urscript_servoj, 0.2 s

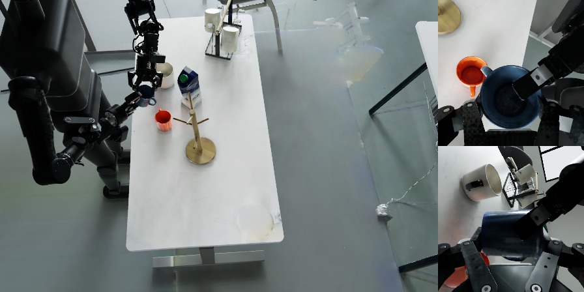R joints 13 -36 15 109 -38 -16 21, 271 -35 170, 60 76 -27, 40 1 92, 73. L joints -84 15 12 -82 80 -35 -21, 283 -30 176, -16 -60 -78, -88 -27 39, 66. Camera 562 -919 1443, 1 46 -89, 100 -3 0
servoj([0.2231, -0.6213, 0.2556, 1.8972, -0.6553, -0.2753, 0.3618]) # right
rq_move(47) # right
servoj([-1.4693, 0.2568, 0.2091, -1.4336, 1.3888, -0.6074, -0.3743]) # left
rq_move(66) # left

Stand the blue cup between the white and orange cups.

servoj([0.2231, -0.6211, 0.2556, 1.8995, -0.6551, -0.2783, 0.3595]) # right
rq_move(0) # right
rq_move(182) # left
